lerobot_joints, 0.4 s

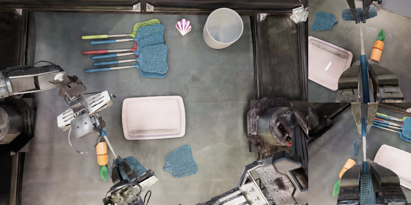R joints 31 37 -19 -61 79 107, -104 68 155, 73 45 -51, 53 -85 0, 8. L joints 22 -4 33 -48 64 106, -16 118 149, -61 -32 -72, -47 88 0, 11. Camera 0 -9 854, 10 -4 -99, 1 -100 4
{"right_j1.pos": 31.3, "right_j2.pos": 37.1, "right_j3.pos": -18.6, "right_j4.pos": -60.8, "right_j5.pos": 79.5, "right_j6.pos": 106.8, "right_grip.pos": 13, "left_j1.pos": 22.0, "left_j2.pos": -3.9, "left_j3.pos": 33.4, "left_j4.pos": -48.2, "left_j5.pos": 63.7, "left_j6.pos": 106.1, "left_grip.pos": 17}

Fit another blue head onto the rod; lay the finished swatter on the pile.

{"right_j1.pos": 28.3, "right_j2.pos": 33.5, "right_j3.pos": -19.0, "right_j4.pos": -50.5, "right_j5.pos": 75.3, "right_j6.pos": 97.7, "right_grip.pos": 0, "left_j1.pos": 22.0, "left_j2.pos": -3.9, "left_j3.pos": 33.4, "left_j4.pos": -48.2, "left_j5.pos": 63.7, "left_j6.pos": 106.1, "left_grip.pos": 0}
